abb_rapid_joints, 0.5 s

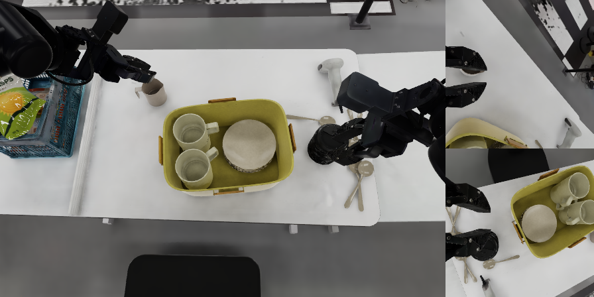R joints -81 -95 94 -112 -30 29 56, 362 -425 240, 13 31 -94, 93 -37 0, 31. L joints -85 23 -102 -66 81 39 -8, 617 36 184, 35 -43 -83, -78 -63 0, 22. Camera 141 -202 845, 35 5 -94, -1 -100 -5
T_ROB_R: MoveAbsJ [-81.5,-94.5,93.8,-112.4,-30.2,29.2,55.6], vmax, fine, tool0;
T_ROB_R: g_MoveTo 31.2;
T_ROB_L: MoveAbsJ [-85.5,23.3,-101.6,-65.8,80.7,38.7,-7.8], vmax, fine, tool0;
T_ROB_L: g_MoveTo 21.6;

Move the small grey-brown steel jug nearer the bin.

T_ROB_R: g_MoveTo 31.6;
T_ROB_L: MoveAbsJ [-77.4,18.8,-100.5,-54.2,71.7,32.5,-14.1], vmax, fine, tool0;
T_ROB_L: g_MoveTo 21.9;
